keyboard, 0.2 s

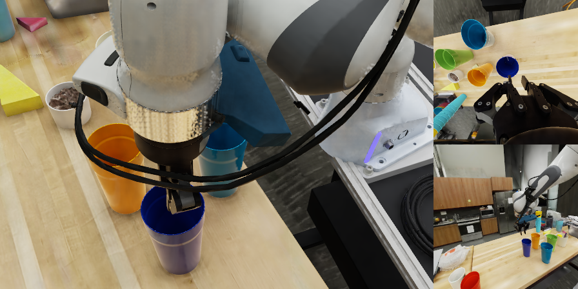R -55 498 337, -7 99 10, 30 11 -95, 32. Camera 732, 0 77 63, 100 0 0

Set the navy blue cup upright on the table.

-
